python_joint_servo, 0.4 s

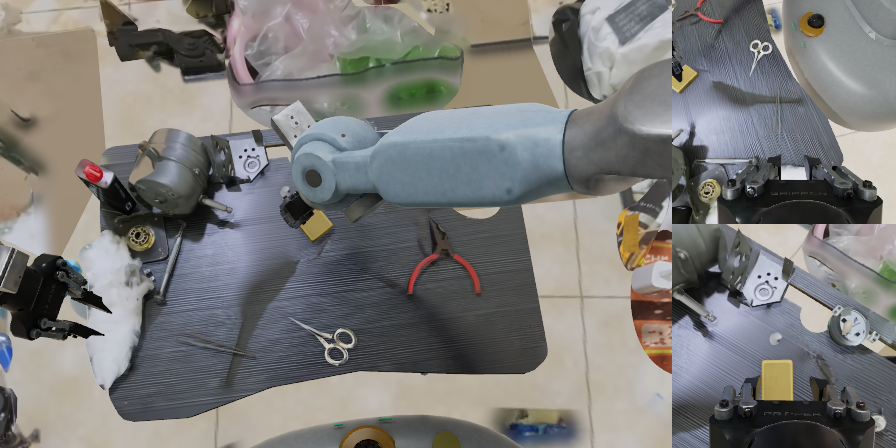R joints 10 78 -86 74 122 -30 40, 465 25 40, 17 10 -98, 50 -87 0, 54. L joints -38 -22 106 -97 -20 -11 48, 314 286 161, -16 -40 -90, -93 37 0, 25. Camera 117 35 1126, 28 -3 -96, -12 -99 0
right.servo_j([0.179, 1.354, -1.496, 1.290, 2.128, -0.529, 0.694])
right.gripper.move(0.054)
left.servo_j([-0.657, -0.381, 1.853, -1.692, -0.351, -0.187, 0.841])
left.gripper.move(0.025)

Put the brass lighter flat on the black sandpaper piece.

right.servo_j([0.201, 1.386, -1.557, 1.285, 2.154, -0.512, 0.671])
left.gripper.move(0.026)
